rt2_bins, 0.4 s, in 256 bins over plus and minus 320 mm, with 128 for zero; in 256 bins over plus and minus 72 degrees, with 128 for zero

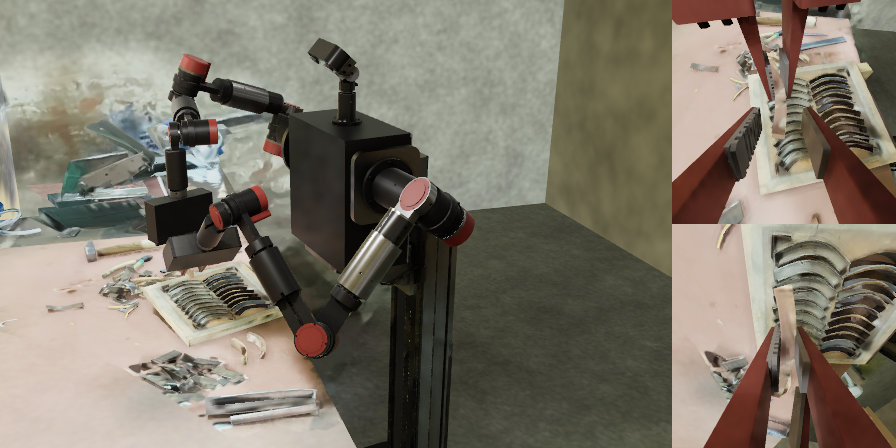R 424 -41 138, -1 0 -100, -97 -26 1, 10. L 420 5 147, 0 -76 -65, -100 0 0, 32. Base. Head -9 49. Camera 828 1533 814, -41 -84 -34, -90 44 0

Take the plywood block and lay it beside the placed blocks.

0 128 128 128 128 128 128 255 128 126 126 128 128 125 144 128 128 128 128 128
